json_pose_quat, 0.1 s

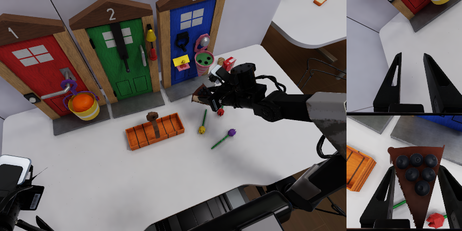R 402 -167 119, 70 39 -60, 48 -88 -2, 46. L 269 340 267, 86 3 -52, -31 -77 -56, 28. Camera 66 70 677, 46 -16 -88, -34 -94 0
{"right": {"position": [0.402, -0.167, 0.119], "rotation": [0.119, -0.868, -0.217, -0.431], "gripper": 0.046}, "left": {"position": [0.269, 0.340, 0.267], "rotation": [0.179, -0.821, 0.291, -0.457], "gripper": 0.028}}

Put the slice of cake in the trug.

{"right": {"position": [0.383, -0.108, 0.108], "rotation": [0.178, -0.808, -0.344, -0.445], "gripper": 0.001}}
